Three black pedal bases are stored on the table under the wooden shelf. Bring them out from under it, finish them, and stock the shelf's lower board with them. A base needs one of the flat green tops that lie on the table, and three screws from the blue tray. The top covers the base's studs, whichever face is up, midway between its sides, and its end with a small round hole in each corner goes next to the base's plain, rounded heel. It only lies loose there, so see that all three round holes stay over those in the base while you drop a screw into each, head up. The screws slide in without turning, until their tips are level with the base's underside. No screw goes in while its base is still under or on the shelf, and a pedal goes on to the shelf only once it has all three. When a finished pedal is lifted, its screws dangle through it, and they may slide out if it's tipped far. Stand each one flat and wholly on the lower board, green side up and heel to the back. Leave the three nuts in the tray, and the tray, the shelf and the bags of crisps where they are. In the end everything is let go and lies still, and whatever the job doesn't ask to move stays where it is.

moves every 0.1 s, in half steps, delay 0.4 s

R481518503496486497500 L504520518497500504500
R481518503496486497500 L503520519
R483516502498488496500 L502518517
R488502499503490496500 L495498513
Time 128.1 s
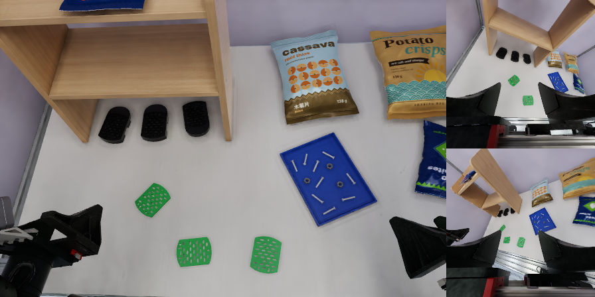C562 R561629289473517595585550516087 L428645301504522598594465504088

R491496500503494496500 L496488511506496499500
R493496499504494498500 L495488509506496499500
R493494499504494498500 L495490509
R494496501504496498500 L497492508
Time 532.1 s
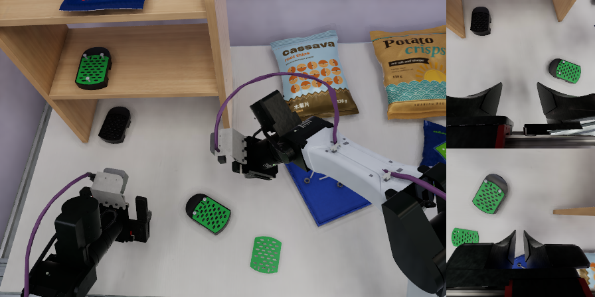C562 R501696340438578506498491600017 L436694318517555582598500480082

R603520514503462443504
R600516518506462444500
R599514520508462445500
R596510522510464448500
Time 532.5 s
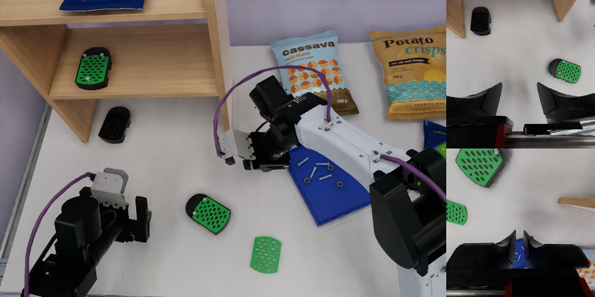C562 R511699344458591499480492598017 L436694318517555582598500480082

R575506517507472459500
R568506516507476463500
R563508514506478468500
R560510513506480471500
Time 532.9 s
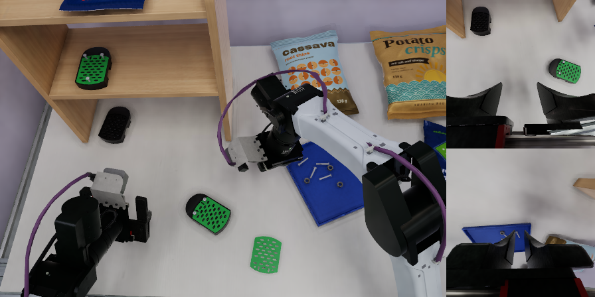C562 R522701349480598500463492593020 L436694318517555582598500480082

R554514505503484474500
R545518500500486478500
R535520498498490483500
R530520498498490487500
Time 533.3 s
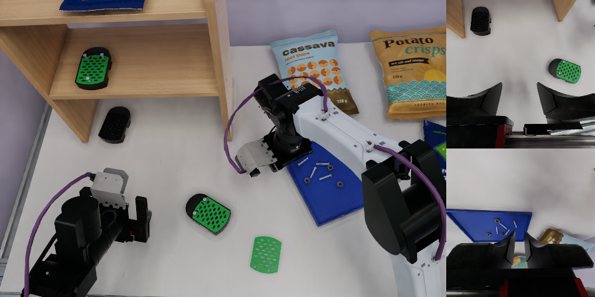C562 R529701352495600506452492587020 L436694318517555582598500480082

R530524497498492487500
R529526495497492488500
R527524496497494488500
R524518495497494490500
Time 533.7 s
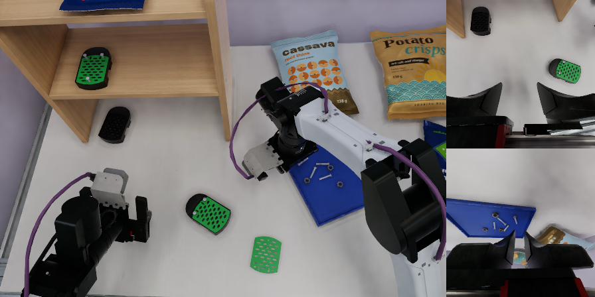C562 R532702354501600509447493584020 L436694318517555582598500480082

R523518493496496491500
R523516489494498492500
R522512489494498492500
R521510488492498493500
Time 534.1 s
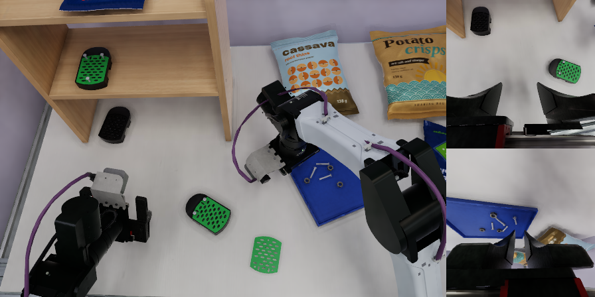C562 R534704355503599511445493583020 L436694318517555582598500480082

R521510488492498493500
R518510487492498493500
R514508488493498495500
R510508488493498495500
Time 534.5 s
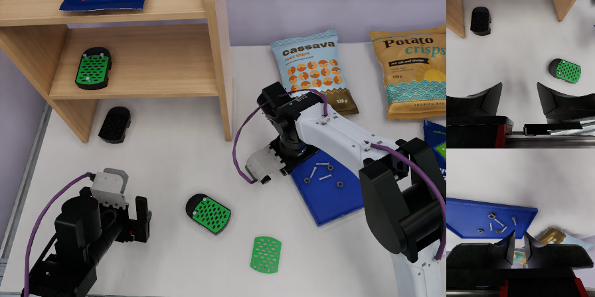C562 R534705355504599512444492582020 L436694318517555582598500480082

R505506491
R502504495
hold
R498496501
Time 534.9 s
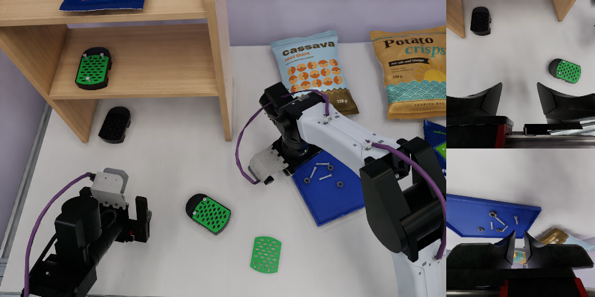C562 R536706355506599511443494582020 L436694318517555582598500480082

R497496504
R497496504
R497496504
R497496504
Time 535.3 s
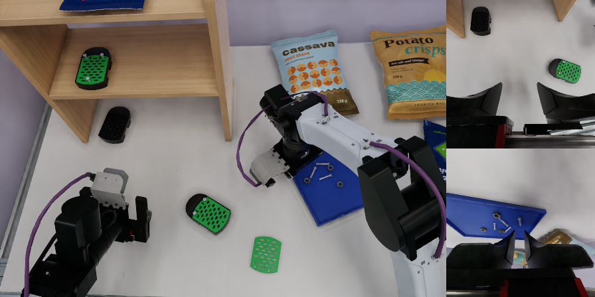C562 R537707354507599508443498582020 L436694318517555582598500480082

R497496504
R497496504
R497496504
R488500495500496500500
R480504487500494500500
R476508483497492499500
R472510480497490499500
R472512478497488499500
R477512480496490497500
R484518481496492497500
R487522482495494498500
R487526482494494496500
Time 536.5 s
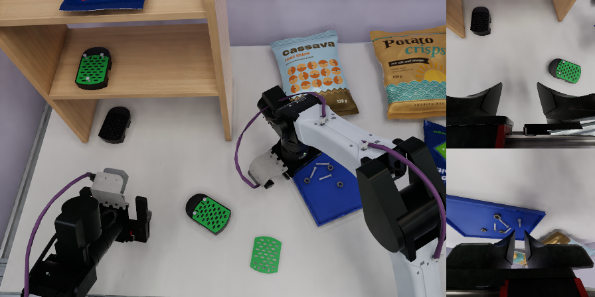C562 R535707353507599508441498581020 L436694318517555582598500480082

R487528482494494496500
R488524484494494496500
R489516487496494497500
R490510489
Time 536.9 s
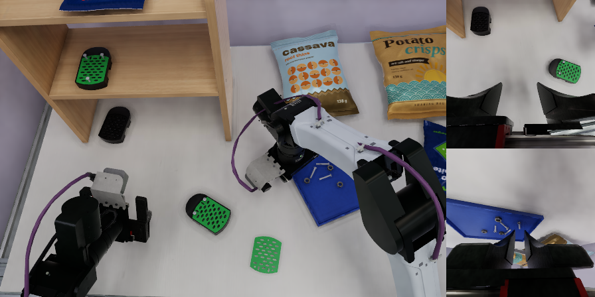C562 R533708352507599508440498580020 L436694318517555582598500480082

R490508489
R490508489
R491508491
R496508493
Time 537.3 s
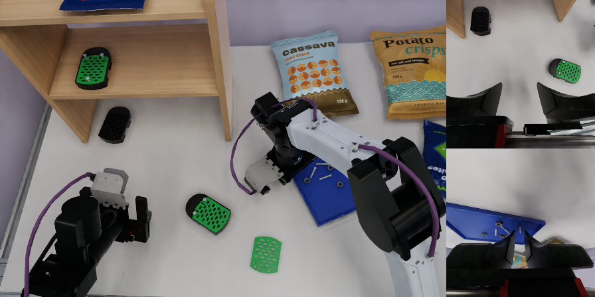C562 R533710351509599506439501579020 L436694318517555582598500480082

R500508496
R502506499
hold
hold
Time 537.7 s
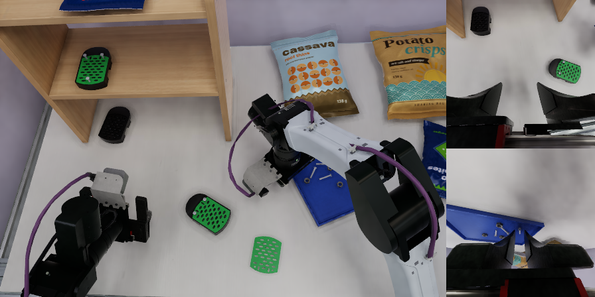C562 R531710350509599506438501578020 L436694318517555582598500480082

hold
hold
hold
hold
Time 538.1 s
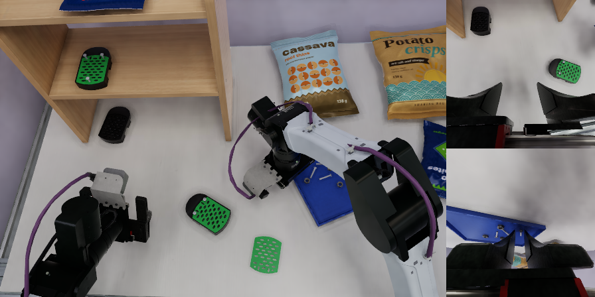C562 R532711349509599505437502578020 L436694318517555582598500480082

R500504500
R500508500497500499500
R502508499
R502506499
R502506499497500499480
R502506499497500499480
R501506497497500499488
R503506496497500499494
R503506496497500499494
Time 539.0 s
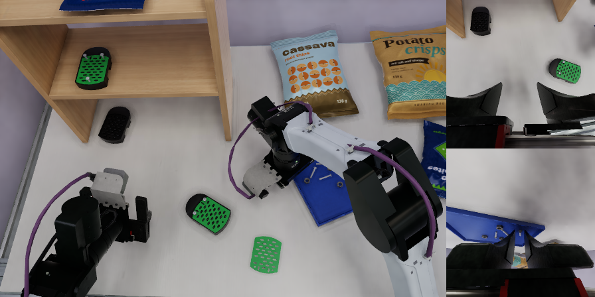C562 R531711350509599505437501578016 L436694318517555582598500480082

R503506496497500499494
R501492497501500502494
R501476497504500505494
R501450497509502509494
R499424498515502513494
R488414488508514521494
R472404483502524532494
R457414476493534541494
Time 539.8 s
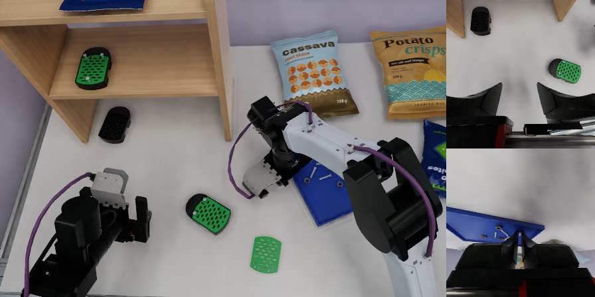C562 R531711350509599506437501578006 L436694318517555582598500480082

R451424473489540546494
R447432470485544547494
R449432469484544550494
R446428471485546552494
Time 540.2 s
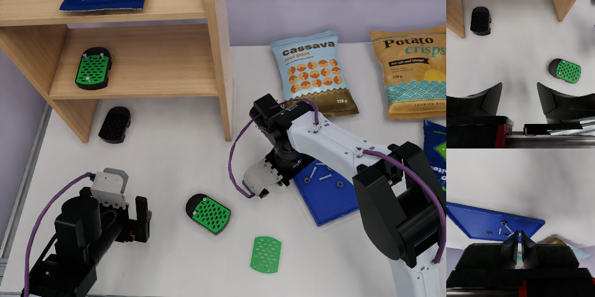C562 R531706347505600504440499580006 L436694318517555582598500480082

R442424473488546553494
R443422475489546554494
R442424473490546556494
R443428470491544558494
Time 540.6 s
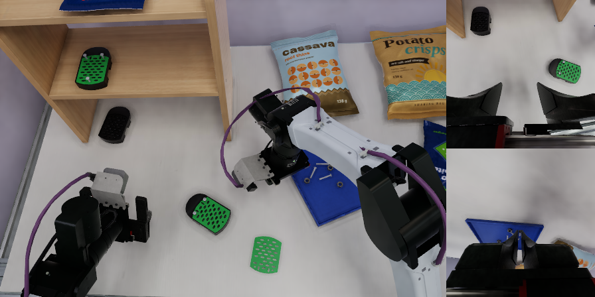C562 R525705342489599494454500589006 L436694318517555582598500480082

R440428474493544559494
R437424480497544562494
R432420484500544563494
R431416487500544564494
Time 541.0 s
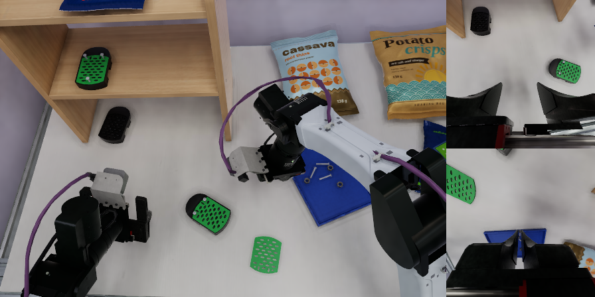C562 R520700336471595489473502596006 L436694318517555582598500480082

R429414491503542565494
R429410492506542566494
R428408495508540567494
R426404494511538568494
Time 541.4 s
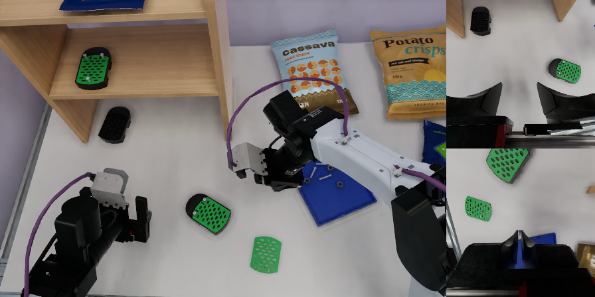C562 R515698329451587492492505600006 L436694318517555582598500480082

R420400492516536568494
R417396490518534569494
R418390491521534570494
R422394496524536571494
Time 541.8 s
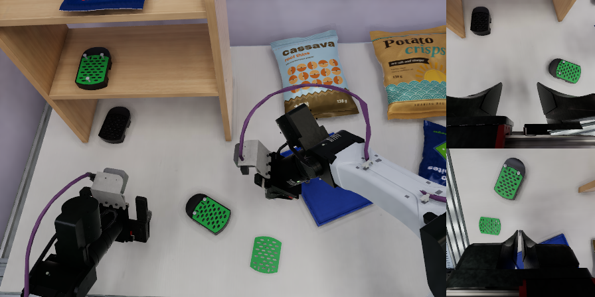C562 R511695325434575503513508599006 L436694318517555582598500480082

R428402502527538569494
R430408503532540569494
R434406506533540568494
R435398508537542571494
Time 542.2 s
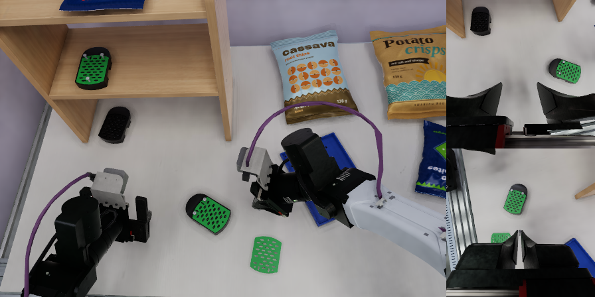C562 R503691318421560516527511596006 L436694318517555582598500480082

R436392511540542572494
R444414517535538563494
R453438518528534553494
R470452526520528541494
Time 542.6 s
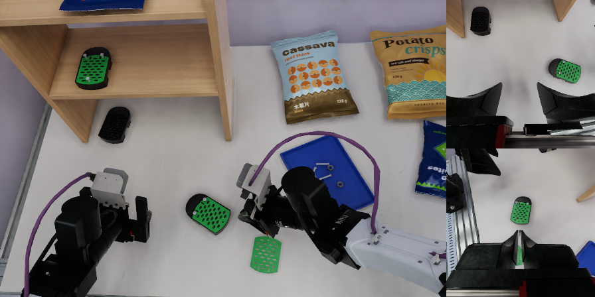C562 R496692313416544531539511591006 L436694318517555582598500480082

R480454528517520534494
R487452524514514529494
R486452518511508526494
R488450512509506522494
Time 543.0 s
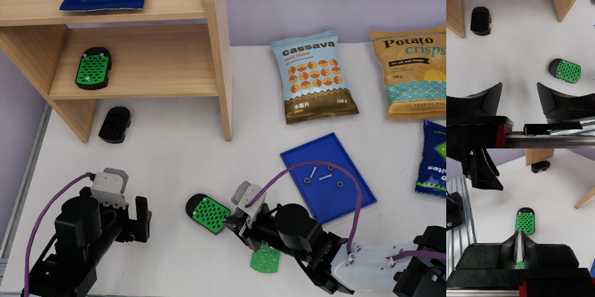C562 R488694311416528546549508587006 L436694318517555582598500480082

R488454508508504521494
R488454508507504519494
R488460508506502517494
R488464508505502515494
